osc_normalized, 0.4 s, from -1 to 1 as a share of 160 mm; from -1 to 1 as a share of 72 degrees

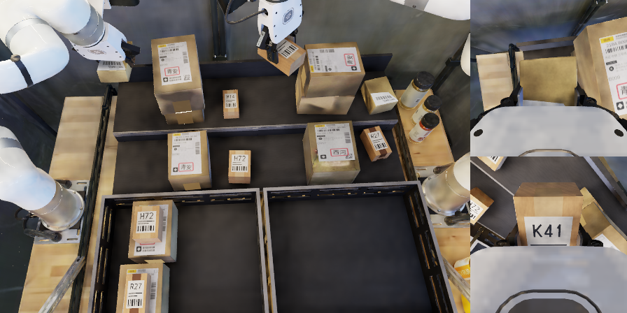R 284 -75 311, -12 -12 -98, 68 -73 1, 56. L 280 328 307, 34 -4 -94, -11 -99 0, 62. Camera -321 50 988, 43 0 -90, -4 -100 -2

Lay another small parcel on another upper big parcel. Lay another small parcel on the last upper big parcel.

[0.005, -0.628, 0.049, -0.015, 0.013, 0.447, -0.11, 0.049, -0.549, 0.075, 0.011, 0.008, 0.104, -0.26]
